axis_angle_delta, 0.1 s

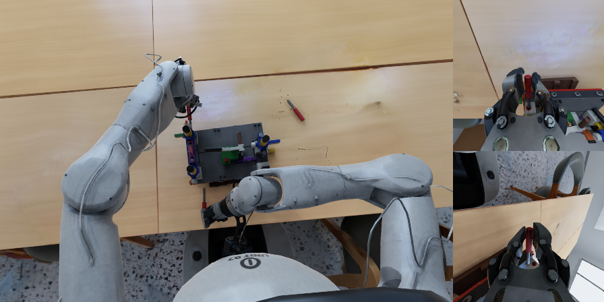R 181 105 121, -31 65 -69, 4 74 67, 13. L 587 140 110, 17 0 -99, 4 -100 1, 14. Camera 238 32 909, 20 -2 -98, -9 -100 0

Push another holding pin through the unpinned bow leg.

right position: 0.7 0.6 -0.5; rotation: 0.46 -0.44 0.77 3.3; gripper: 0.0
left position: 0.0 0.0 0.0; rotation: -0.47 0.52 -0.71 0.1; gripper: 0.0
